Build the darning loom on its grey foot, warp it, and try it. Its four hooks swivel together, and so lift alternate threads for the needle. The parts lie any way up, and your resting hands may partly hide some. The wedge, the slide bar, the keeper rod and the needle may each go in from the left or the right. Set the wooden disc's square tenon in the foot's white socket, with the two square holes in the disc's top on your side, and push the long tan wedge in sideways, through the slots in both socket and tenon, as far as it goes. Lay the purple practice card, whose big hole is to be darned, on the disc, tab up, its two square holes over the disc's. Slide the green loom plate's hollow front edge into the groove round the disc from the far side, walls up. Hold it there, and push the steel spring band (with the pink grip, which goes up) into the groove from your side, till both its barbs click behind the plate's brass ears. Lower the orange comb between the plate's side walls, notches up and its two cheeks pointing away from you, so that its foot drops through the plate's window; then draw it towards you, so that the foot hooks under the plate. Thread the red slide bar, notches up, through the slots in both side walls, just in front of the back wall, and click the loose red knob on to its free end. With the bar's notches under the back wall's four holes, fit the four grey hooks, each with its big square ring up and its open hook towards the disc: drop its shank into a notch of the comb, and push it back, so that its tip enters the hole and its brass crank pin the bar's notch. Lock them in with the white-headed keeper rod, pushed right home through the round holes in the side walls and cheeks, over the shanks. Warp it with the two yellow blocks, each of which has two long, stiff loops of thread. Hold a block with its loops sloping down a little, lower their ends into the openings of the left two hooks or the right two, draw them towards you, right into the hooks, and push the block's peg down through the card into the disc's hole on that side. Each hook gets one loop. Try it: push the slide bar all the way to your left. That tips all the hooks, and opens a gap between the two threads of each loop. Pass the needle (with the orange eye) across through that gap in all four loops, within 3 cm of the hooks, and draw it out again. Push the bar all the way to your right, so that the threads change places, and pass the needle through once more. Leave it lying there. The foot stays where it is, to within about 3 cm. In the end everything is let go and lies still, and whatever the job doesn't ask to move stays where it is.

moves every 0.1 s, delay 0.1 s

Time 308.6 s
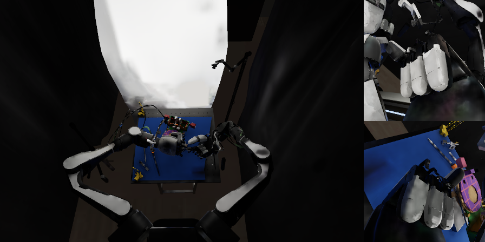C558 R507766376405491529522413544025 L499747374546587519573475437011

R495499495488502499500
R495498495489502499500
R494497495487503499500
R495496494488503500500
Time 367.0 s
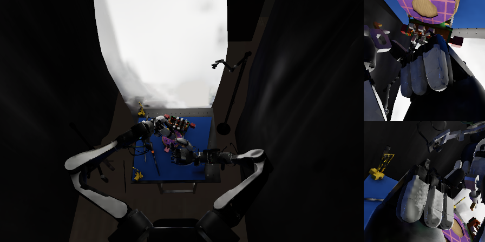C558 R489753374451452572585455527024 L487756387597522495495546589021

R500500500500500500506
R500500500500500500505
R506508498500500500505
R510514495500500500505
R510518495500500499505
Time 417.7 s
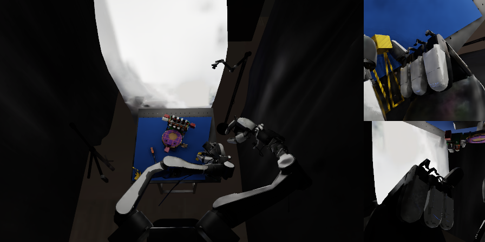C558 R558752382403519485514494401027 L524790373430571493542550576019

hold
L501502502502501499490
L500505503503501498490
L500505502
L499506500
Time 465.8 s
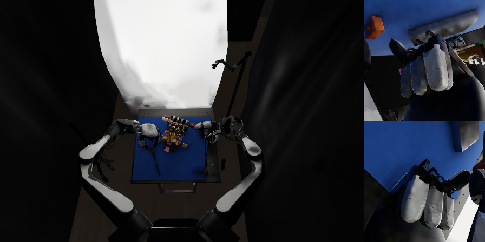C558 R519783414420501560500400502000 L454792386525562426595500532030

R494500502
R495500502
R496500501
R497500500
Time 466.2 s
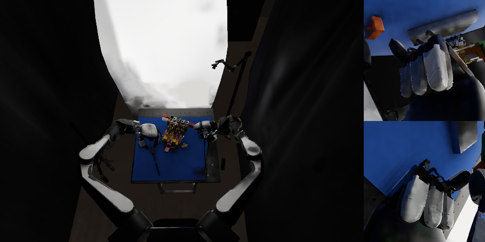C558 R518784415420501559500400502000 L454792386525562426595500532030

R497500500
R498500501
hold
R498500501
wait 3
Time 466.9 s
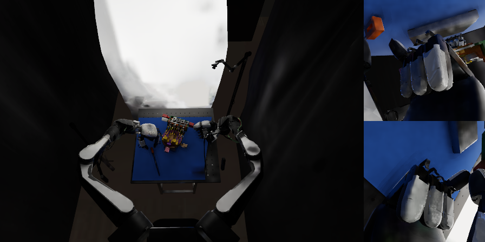C558 R518784415420501560500400502000 L454792386525562426595500532030

hold
R503500499 L500506497500500500495
R506499498 L501513495500500500495
R509500497 L501516493
R512500496 L501515494
R511500497499501500540 L504511495
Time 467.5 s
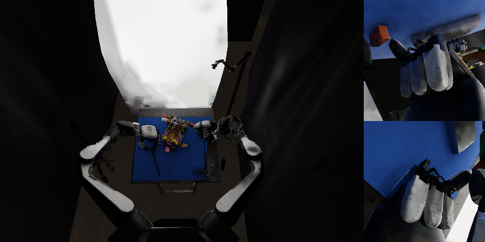C558 R518783415420499560502400502000 L454796385526563426595499532029

R511501498499501499540 L503509496
R509501498500500499539 L502507497
R506501498500500499527 L501505497
R505502498500500499517 L501503498
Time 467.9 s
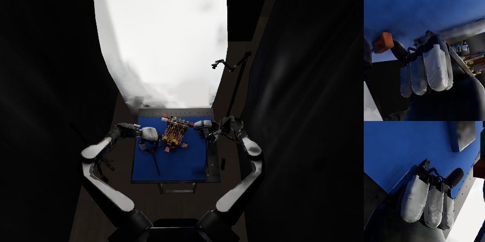C558 R519783414420499560502400502034 L454798384526562426595499532029

R505501498500500499511 L501502499
R506501499499500499508 L501502499499501500473
R505501499500500499506 L501502499499501500473
R502501500500500499505 L501501499500500500484
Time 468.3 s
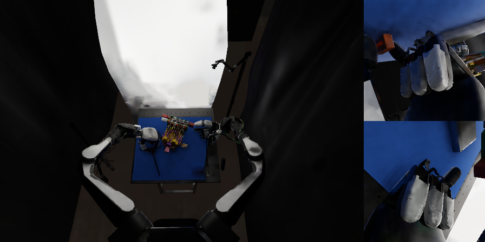C558 R520783414420500560502400502040 L455799384526562426595499532011

R501500500500500500505 L500501499500500500493
R501500500500500500505 L499500499500500500493
R500500500500500500505 L499500500500500501493
R500500500500500500505 L500493500
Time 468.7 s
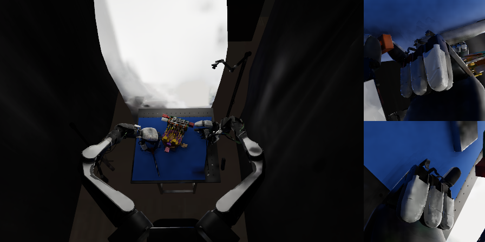C558 R520783414420500560501400502040 L455799384526562426595499532010

R500500500500500500505 L500488500
R500500500500500500505 L500485501500500499493
R500500500500500500505 L500489502
L499491502
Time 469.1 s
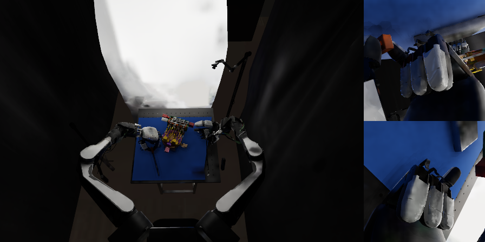C558 R520783414420500560501400502041 L455795384525562426595500532010

L500492500
L501490500
L500490500
L500490501
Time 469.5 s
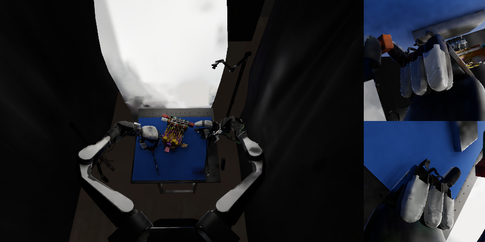C558 R520783414420500560501400502041 L455793384525562426595500532010

L500491501
L500494501
L500497501
L500498501
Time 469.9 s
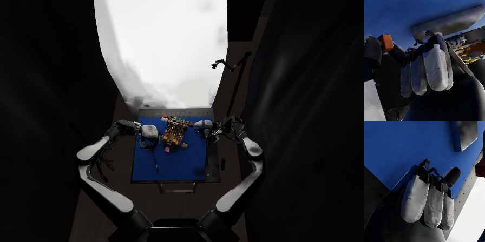C558 R520783414420500560501400502041 L455791384525562426595500532010

L500498501
L500498500
L500498500
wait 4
L501481500497496503493
L502463499493493507493
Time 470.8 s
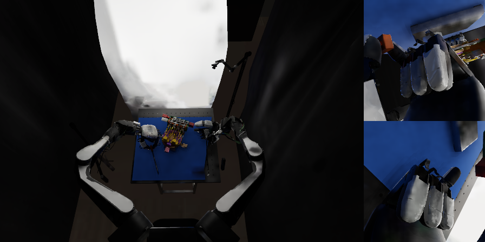C558 R520783414420500560501400502041 L455789383525560424594504534010

L503459506496490507493
L502467511498487507493
L500474514500484506493
L500477516501483505493
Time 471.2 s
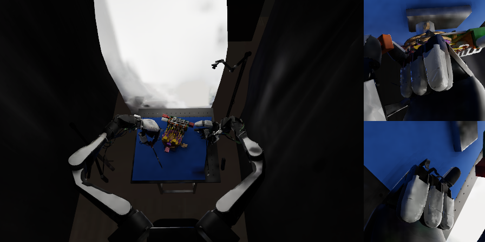C558 R520783414420500560501400502041 L456775385533557425585517550010

L501477518502483502493
L502479520503483501493
L503479522504483499493
L503479523506483498493
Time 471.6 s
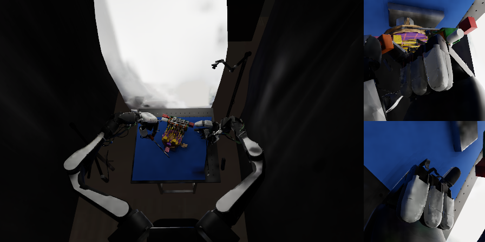C558 R520783414420500560501400502041 L456767393550559436569518570010

L503478524506483496493
L503477525507484495493
L502476526507484494493
L503476526508485493493
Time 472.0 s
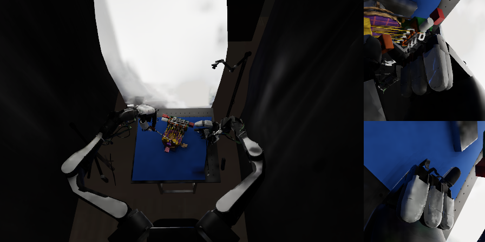C558 R520783414420500560501400502041 L458758402568558454551508586010

L503474526509486492493
L503473526509487491493
L502472525510489490493
L502471525511489490493
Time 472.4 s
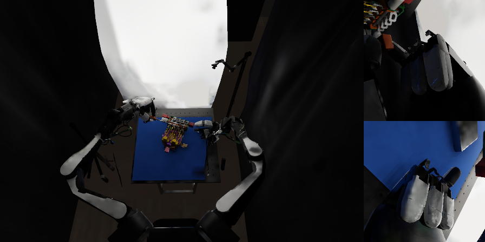C558 R520783414420500560501400502041 L460748412582551475534493594010

L502470524511490488493
L502470523512492488493
L503470521512494487493
L502471520513495488493
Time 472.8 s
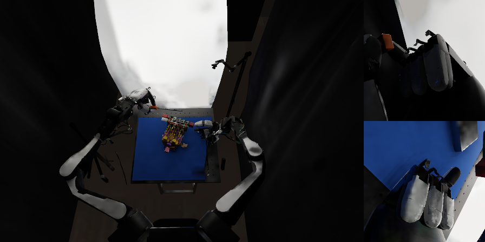C558 R520783414420500560501400502041 L462736421592538492519475595010

L502475518513498487493
L502480516514500488493
L500498512512504489493
L498516510513508492493
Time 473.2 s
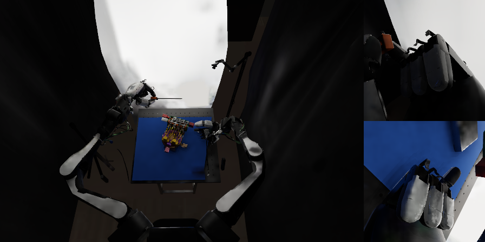C558 R520783414420500560501400502041 L463726427599516497510456589010

L491534506509507500493
L488539504504504503493
L488537502503504503493
L486535501503503503493
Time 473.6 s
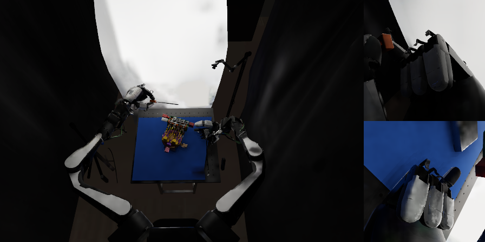C558 R520783414420500560501400502041 L459740428598517490518449584010

L484536500503501505493
L483534500502500505493
L481533499501499505493
L480533500502499506493
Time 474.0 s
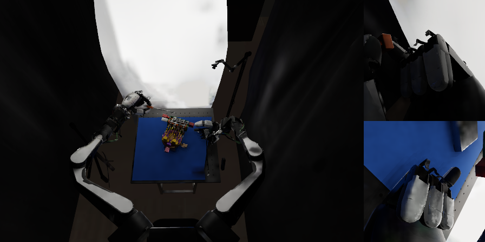C558 R520783414420500560501400502041 L452753428597524490521448582010

L479532499502499507493
L478531499502498507493
L478529499502497507493
L479526499502497507493
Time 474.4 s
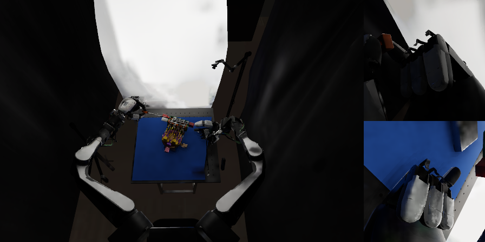C558 R520783414420500560501400502041 L443765428594534494524447581010

L486518498502498504493
L489514498502499504493
L490513497502499504493
L491512498502498504493
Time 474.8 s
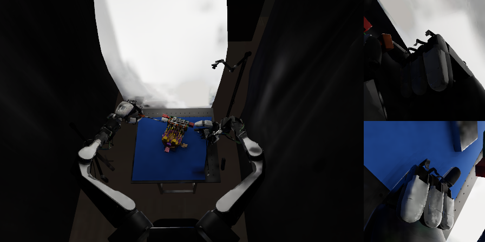C558 R520783414420500560501400502041 L438771427592540497525446580010

L492511498501498504493
L495508498
L496507498501499502493
L496507498
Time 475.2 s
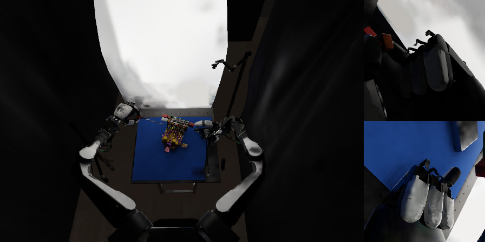C558 R520783414420500560501400502041 L435774427590544500526446580010

L496506498501499502493
L496506498
L498504499
L499503500
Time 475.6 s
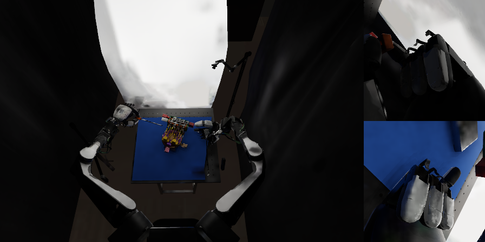C558 R520783414420500560501400502041 L434776426589546501527446580010

hold
hold
hold
hold
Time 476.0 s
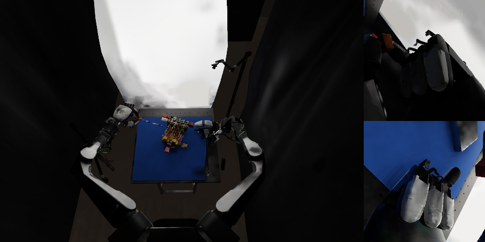C558 R520783414420500560501400502041 L434777426589546502527446580010

L503499498498499503493
L506499497496498505493
L506498497497498503493
L504497497
L504498498
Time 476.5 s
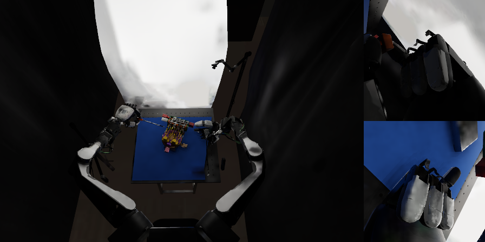C558 R520783414420500560501400502041 L436777425587550502527449582010

L505499498
L505499498
L502499499
hold
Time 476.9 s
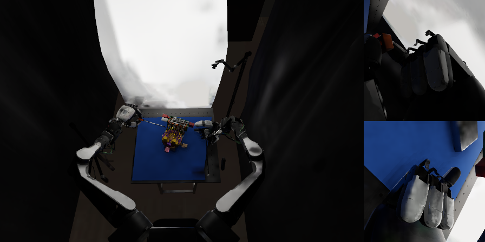C558 R520783414420500560501400502041 L438777424587550502527450582010

hold
hold
L508499497
L517499494500500502493
L525499491
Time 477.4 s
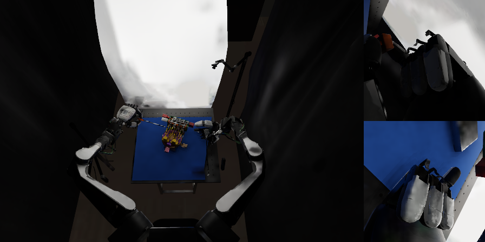C558 R520783414420500560501400502041 L439777424585552503528450582010

L527499490
L526499491
L525499491
L526500490
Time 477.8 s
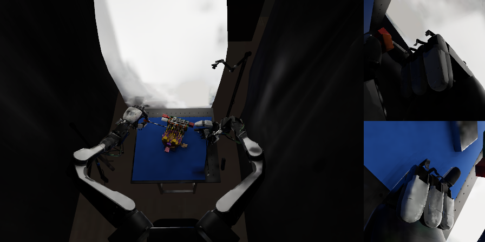C558 R520783414420500560501400502041 L449776421585552503528450582010

L526501490498501498493
L526501490
L525501491
L519501492
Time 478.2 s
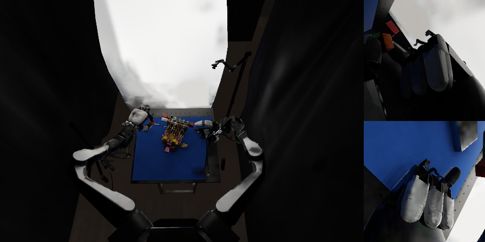C558 R520783414420500560501400502041 L456776418586552503527451583010

L517501493
L515501494
L515500495
L512500495
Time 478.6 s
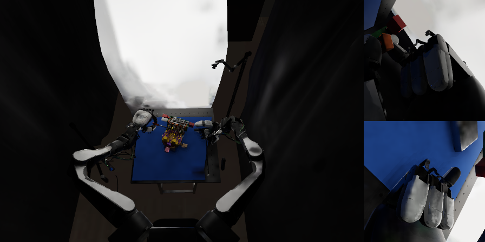C558 R520783414420500560501400502041 L461777416586551502527451583010

L510500496
L509500497
L510500497
L508501497
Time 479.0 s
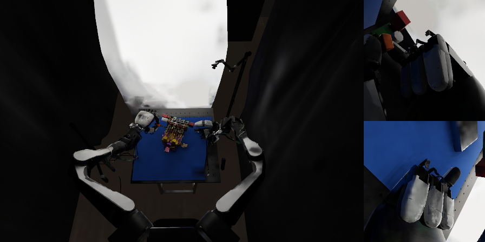C558 R520783414420500560501400502041 L464776415586551502527451583010

L508501497
L508501498
L506500499
L504500499
